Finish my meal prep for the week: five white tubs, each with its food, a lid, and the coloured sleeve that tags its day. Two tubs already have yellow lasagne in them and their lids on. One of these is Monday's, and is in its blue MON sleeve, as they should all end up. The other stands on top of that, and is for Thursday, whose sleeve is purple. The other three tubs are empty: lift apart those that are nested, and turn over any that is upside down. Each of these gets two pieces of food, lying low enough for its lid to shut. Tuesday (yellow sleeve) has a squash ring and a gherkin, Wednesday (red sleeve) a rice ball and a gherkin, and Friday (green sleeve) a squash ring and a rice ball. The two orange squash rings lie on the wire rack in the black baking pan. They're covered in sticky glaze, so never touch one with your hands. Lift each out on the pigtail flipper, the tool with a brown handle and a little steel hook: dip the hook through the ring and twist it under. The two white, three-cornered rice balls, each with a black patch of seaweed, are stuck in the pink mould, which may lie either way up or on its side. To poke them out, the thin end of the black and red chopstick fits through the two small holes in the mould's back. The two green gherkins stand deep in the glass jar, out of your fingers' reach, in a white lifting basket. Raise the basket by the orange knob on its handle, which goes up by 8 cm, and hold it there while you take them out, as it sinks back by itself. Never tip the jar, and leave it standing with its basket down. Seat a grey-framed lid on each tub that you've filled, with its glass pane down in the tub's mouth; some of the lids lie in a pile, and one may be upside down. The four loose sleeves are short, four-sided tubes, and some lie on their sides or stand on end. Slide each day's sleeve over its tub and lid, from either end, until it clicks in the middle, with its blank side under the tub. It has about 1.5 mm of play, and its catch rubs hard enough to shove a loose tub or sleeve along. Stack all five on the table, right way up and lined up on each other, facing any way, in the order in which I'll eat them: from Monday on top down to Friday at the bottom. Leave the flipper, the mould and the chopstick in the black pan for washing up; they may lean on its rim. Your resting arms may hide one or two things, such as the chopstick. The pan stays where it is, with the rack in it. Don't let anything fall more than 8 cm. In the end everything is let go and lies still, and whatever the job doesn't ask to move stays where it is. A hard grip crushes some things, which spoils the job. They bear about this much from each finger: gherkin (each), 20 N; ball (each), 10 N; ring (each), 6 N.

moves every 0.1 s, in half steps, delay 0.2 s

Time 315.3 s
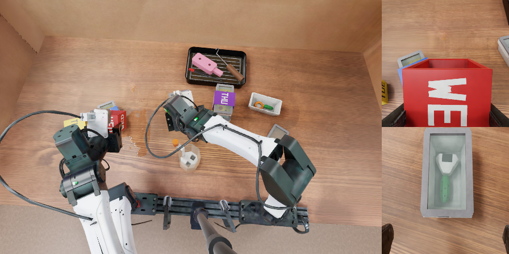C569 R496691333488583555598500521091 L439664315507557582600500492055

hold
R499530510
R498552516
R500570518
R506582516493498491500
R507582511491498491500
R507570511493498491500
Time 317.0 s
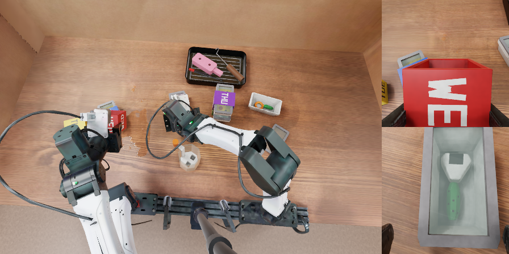C569 R493705338486581557598501522091 L439664315507557582600500492055

R510532503493498495500
R510532503491498495500
R510532503491500495500
R508528501493498495500
R502516500
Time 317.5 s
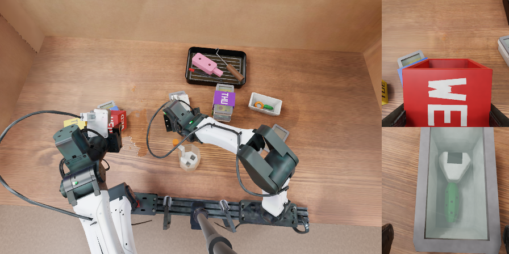C569 R493706339487581557598500522091 L439664315507557582600500492055

R498504500
hold
hold
hold
R498496502
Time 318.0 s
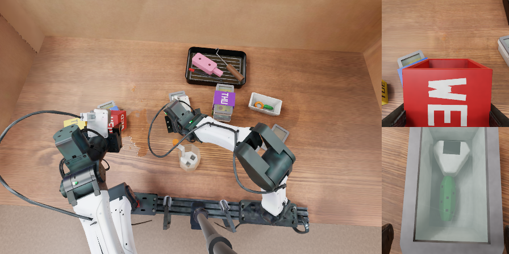C569 R494709339488583555597499523091 L439664315507557582600500492055

R498496502
R498496504
R498496502
R498496502
R498496502
R498496502500502502460
R498496502500502502460
R496496502500502502460
R498496502500500502460
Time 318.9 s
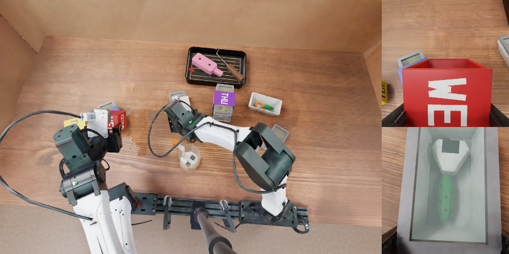C569 R494709339488583555597499523070 L439664315507557582600500492055

R498496502502500502460
R494482505
R493468507
R496440504502504502490
R498414504504506504490
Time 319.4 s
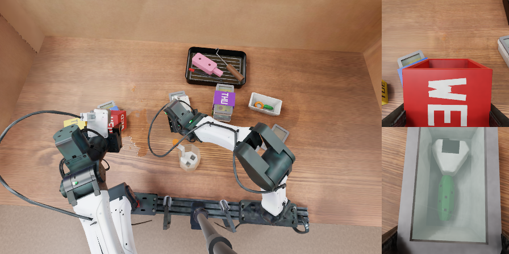C569 R494709338489584554597498523070 L439664315507557582600500492055

R498390504507508507490
R495390507513508511490
R495374509518512514490 L518494516495504492490
R502370504515514511490 L533488533492508485490
R510366501515516509490 L545480544490508479490
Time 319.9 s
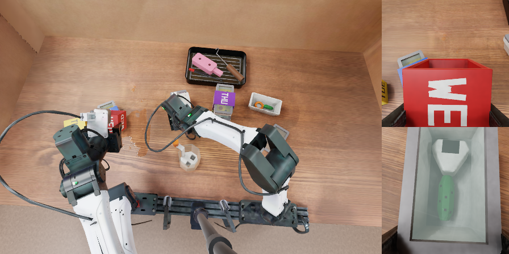C569 R495699337492586550598497520070 L440665315508558581600499491055

R507382507517514510490 L530468535496502484490
R509378505519516512490 L530460537498500482490
R514378499517516508490 L532458543498500480490
R516368496517518508490 L541458550496504476490
R508380501519516510490 L532464537496502480490
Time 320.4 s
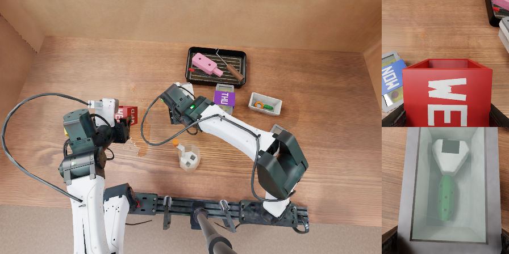C569 R499685336497587549599496513070 L448664323521563575598485485055

R512380499519516510490 L536462537498504480490
R519380490517516508490 L546456542498506476490
R523374486517516506490 L555452549497510472490
R515386490519512510490 L544460536498508476490
R530396483519514510490 L548462533498508476490
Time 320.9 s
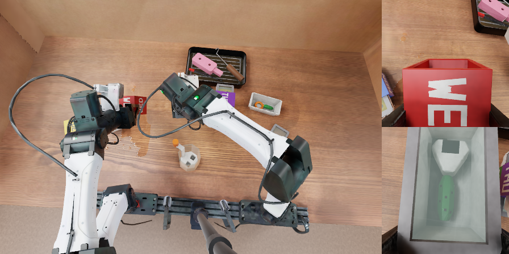C569 R502670334502587549600495504070 L455663332531566569595472484055

R551410469517516506490 L556458539497510474490
R564412459515518505490 L563456546495512470490
R550424473517514506490 L548462533498508476490
R559446468517516504490 L551464529497508474490
R570470461512516501490 L557462530497510472490
